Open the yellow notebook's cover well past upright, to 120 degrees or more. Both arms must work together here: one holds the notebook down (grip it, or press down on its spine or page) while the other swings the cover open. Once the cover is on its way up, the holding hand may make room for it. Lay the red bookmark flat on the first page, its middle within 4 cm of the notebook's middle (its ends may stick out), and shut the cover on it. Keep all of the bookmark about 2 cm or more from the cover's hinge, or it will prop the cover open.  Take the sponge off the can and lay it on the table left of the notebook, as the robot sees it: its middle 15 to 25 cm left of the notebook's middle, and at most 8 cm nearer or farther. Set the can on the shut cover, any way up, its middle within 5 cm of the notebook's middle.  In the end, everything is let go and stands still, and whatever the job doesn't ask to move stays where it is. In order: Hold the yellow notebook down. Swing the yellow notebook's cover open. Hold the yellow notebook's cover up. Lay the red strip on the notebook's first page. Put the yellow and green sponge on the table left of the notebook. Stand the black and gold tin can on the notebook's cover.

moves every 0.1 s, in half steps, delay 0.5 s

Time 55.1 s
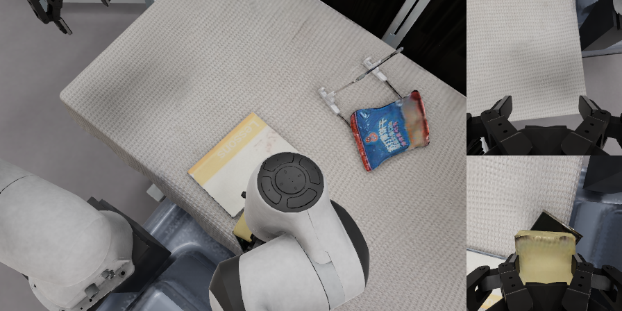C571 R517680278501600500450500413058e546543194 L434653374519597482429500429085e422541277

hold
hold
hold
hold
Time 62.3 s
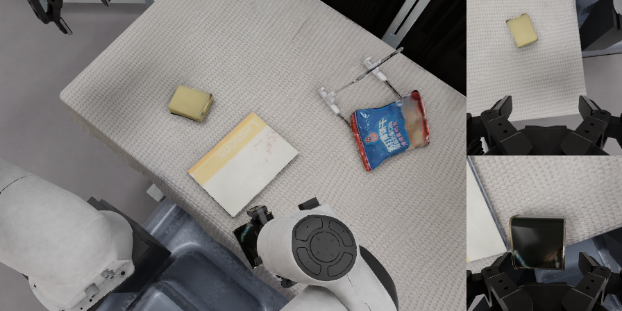C571 R517689271489599511543515411085e559547194 L434653374519597482429500429085e422541277

R501494526506496498500
R499494524507498499500
R500494521506498498500
R497496513
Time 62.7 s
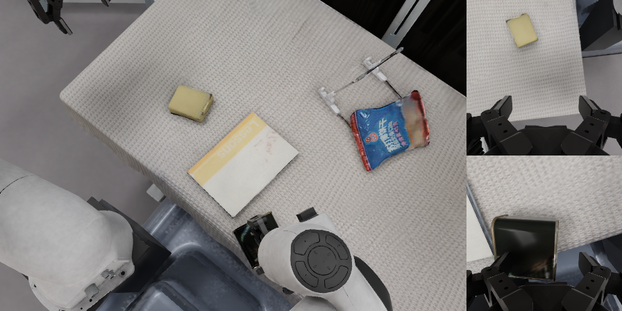C571 R518695269491599511546514412085e549544204 L434653374519597482429500429085e422541277

R498500504
hold
R500504497
R502502496
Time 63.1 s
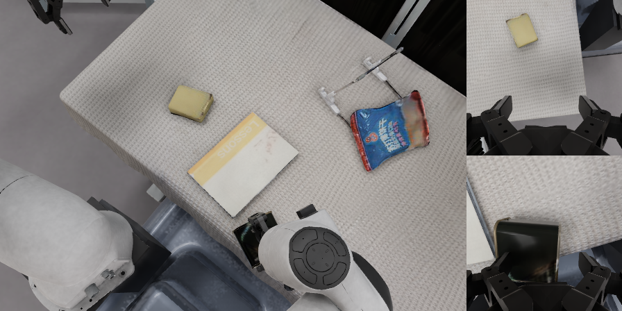C571 R518695271492599512547515413085e548544205 L434653374519597482429500429085e422541277

hold
hold
hold
hold
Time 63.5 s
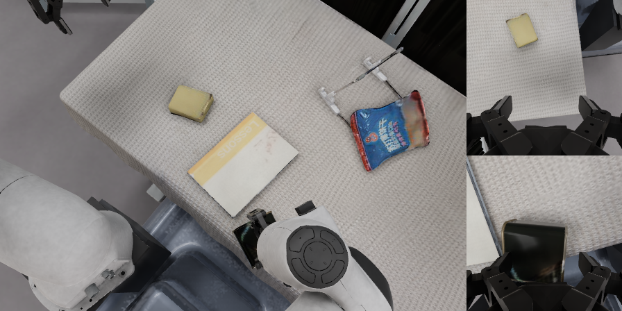C571 R518694272492599514548516414085e548544206 L434653374519597482429500429085e422541277

R498500504501502502500
R496500508501506502500
R495500512501508502500
R495500512500508500500
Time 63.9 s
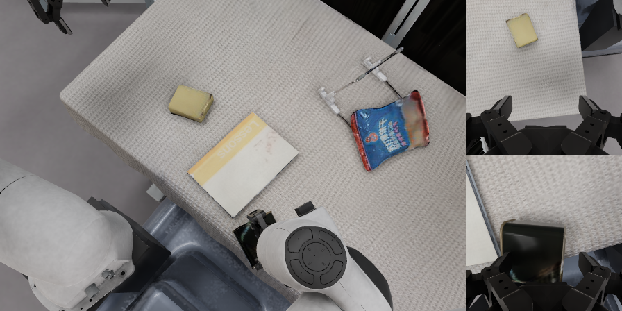C571 R518695272493599514548516414085e547544206 L434653374519597482429500429085e422541277

R494502515499506498500
R493502516
R491502518e496502517
R491502518e499502517
R494502518
R496502517
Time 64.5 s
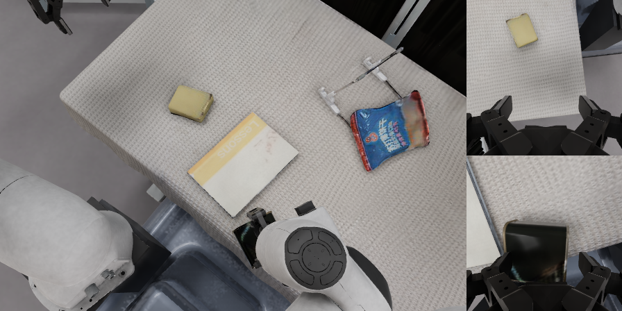C571 R518694273492599515546517413085e546543207 L434653374519597482429500429085e422541277

R496502514
R496504514494504500500
R496506514493504498500
R494506515492502496500
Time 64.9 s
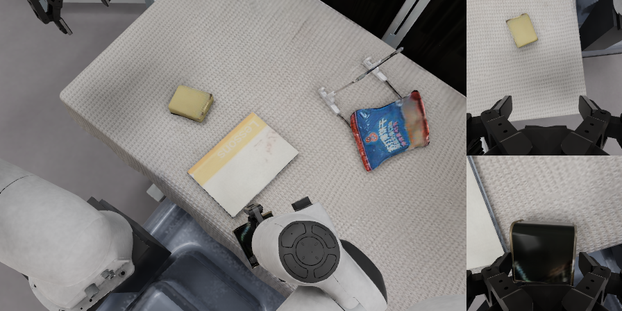C571 R516694275493599515545517412085e545544209 L434653374519597482429500429085e422541277

R496508514491500495500
R497508513491498495500
R499510511488498495500
R499512508486498493500
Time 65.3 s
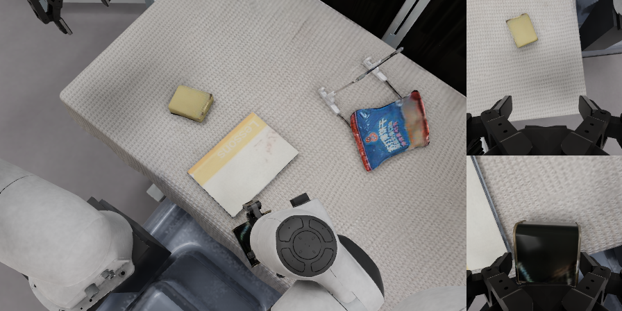C571 R516695276493599515544517412085e545544210 L434653374519597482429500429085e422541277

R499514508484498493500
R498514507482498491500e509508526
R498514504482498491500e516510526
R497512500482500494500
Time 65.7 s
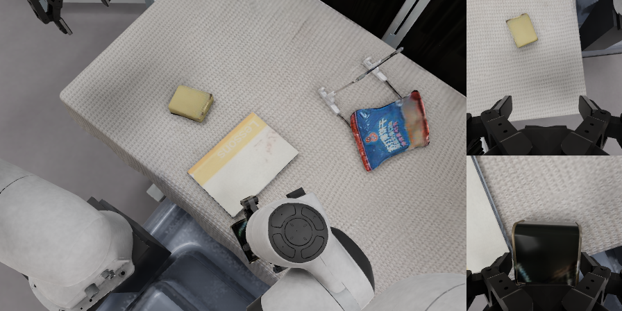C571 R515696278494599512543514411085e543544213 L434653374519597482429500429085e422541277

R493508495486502499500
R491506492488502502500
R489506491491502505500
R490506488490502506500
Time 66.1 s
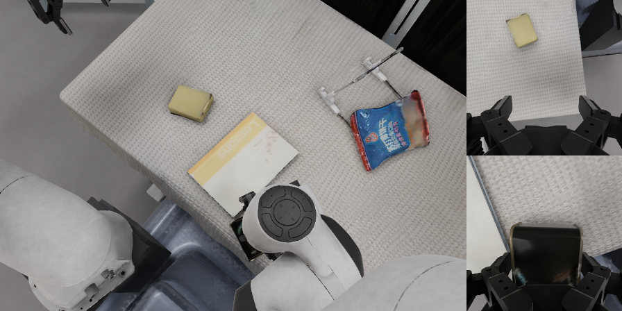C571 R515697279498600507545507411085e542544216 L434653374519597482429500429085e422541277

R488506489490502506500
R487506488491502505500
R485506489492500506500
R489504491495500507500
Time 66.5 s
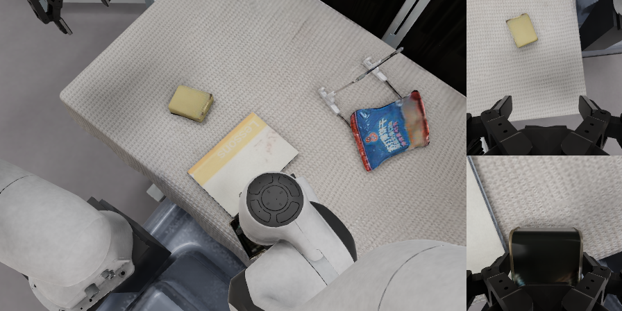C571 R516698281502600504545503411085e541545218 L434653374519597482429500429085e422541277

R495502494
hold
R506500500
R507500502
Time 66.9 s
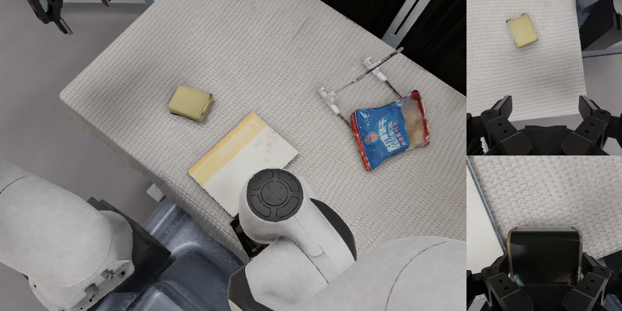C571 R516698280502600501545500410085e543545218 L434653374519597482429500429085e422541277

R507500502
R507498502
R504498502
R504498502
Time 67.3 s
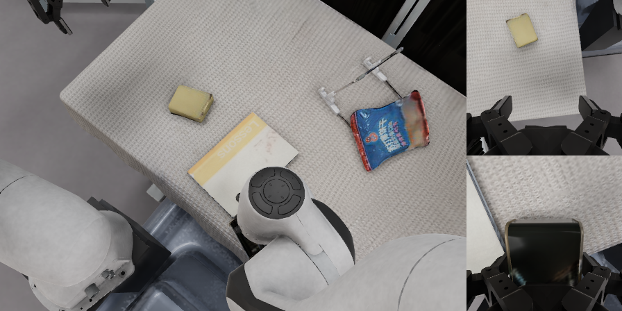C571 R514699279499600499544500410085e546546219 L434653374519597482429500429085e422541277

R504498502
R504498502
hold
hold
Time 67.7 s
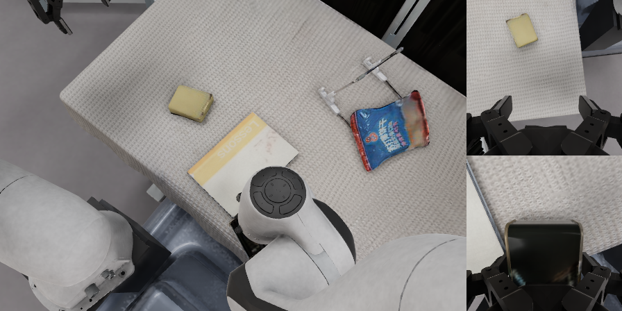C571 R514699279499600499545500411085e546546219 L434653374519597482429500429085e422541277

hold
hold
hold
hold
hold
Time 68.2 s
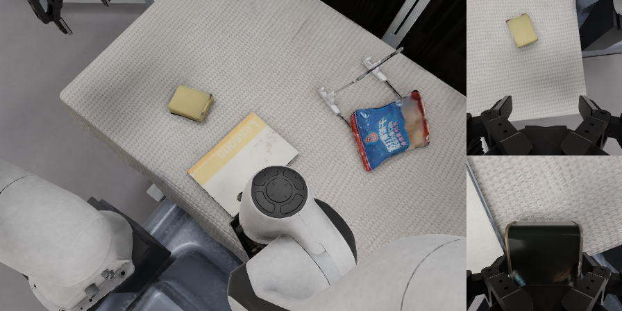C571 R514699279499600499544500410085e546546219 L434653374519597482429500429085e422541277

hold
hold
hold
R497502497
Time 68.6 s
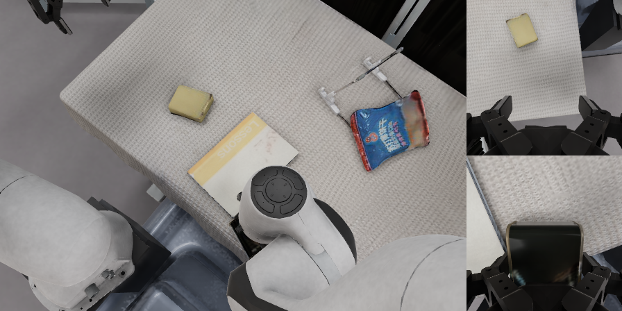C571 R514698279499600500545500411085e546546219 L434653374519597482429500429085e422541277

R497502497
R497502497500500500460
R497502497500500500460
R497502497500500500460
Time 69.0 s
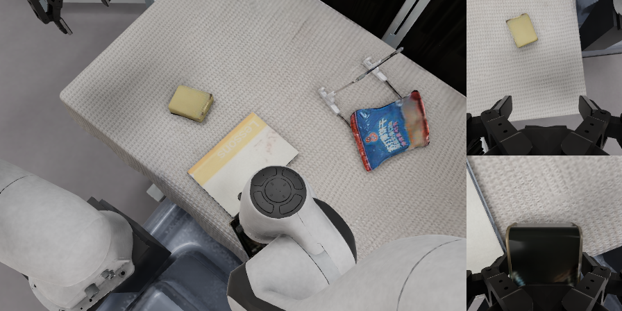C571 R515698280500600500545500411085e545546218 L434653374519597482429500429085e422541277

R499496490500500500460
R499496490500502500460
R501496492500500500460
hold
R502498506
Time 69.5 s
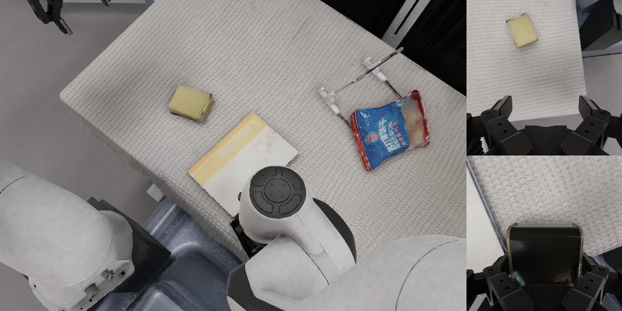C571 R515698280500600500545500411082e545546218 L434653374519597482429500429085e422541277

R502498506
R501498507
R502494506
R503492503
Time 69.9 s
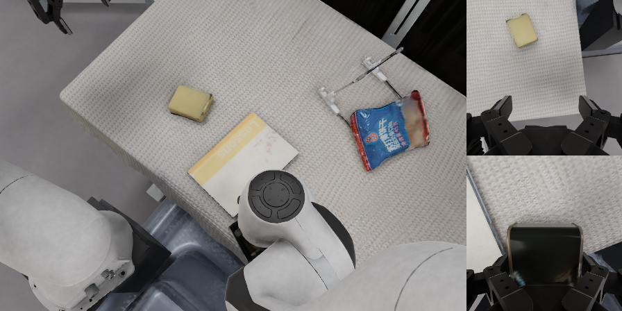C571 R514698278500600499545499410082e545545217 L434653374519597482429500429085e422541277

R503480500
R502472496
R502454496
R497438500
R489418530501502507490
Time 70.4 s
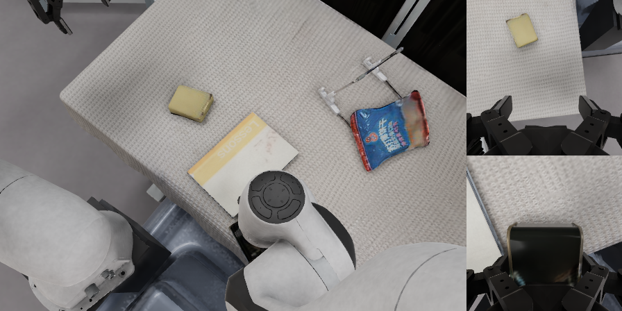C571 R515698278500600500545500410082e545545217 L434653374519597482429500429085e422541277

R481400561503502510490
R478416605506502510490
R477438631505502509490
R476468643502502506490e483512579
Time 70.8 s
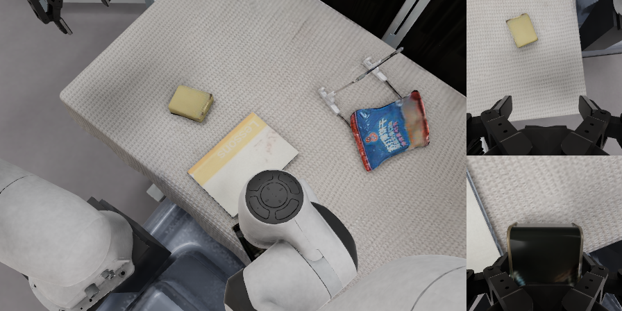C571 R516695277504600499545497411082e546545212 L434653374519597482429500429085e422541277

R479488646e461514603
R482502646
R486508645502498493490
R489522624500500494490
